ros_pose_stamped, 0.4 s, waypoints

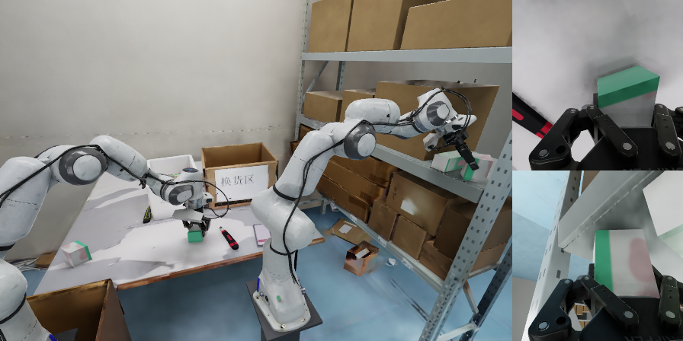R -23 -1202 421, -47 -43 -77, 67 -74 0, 71. L 407 -140 26, 0 0 -100, 51 86 0, 57. Camera -607 -98 808, 86 -29 -41, -32 -95 0
right_pose: {position: {x: -0.0232, y: -1.2018, z: 0.4206}, orientation: {x: 0.879, y: 0.336, z: -0.316, w: 0.123}}
right_gripper: {position: 0.0711}
left_pose: {position: {x: 0.4066, y: -0.1401, z: 0.0264}, orientation: {x: -0.263, y: -0.965, z: 0.000, w: 0.000}}
left_gripper: {position: 0.0574}

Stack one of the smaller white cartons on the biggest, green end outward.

right_pose: {position: {x: -0.0230, y: -1.2015, z: 0.4206}, orientation: {x: 0.879, y: 0.337, z: -0.316, w: 0.123}}
right_gripper: {position: 0.0884}
left_pose: {position: {x: 0.4066, y: -0.1400, z: 0.0266}, orientation: {x: -0.263, y: -0.965, z: 0.000, w: 0.000}}
left_gripper: {position: 0.0173}
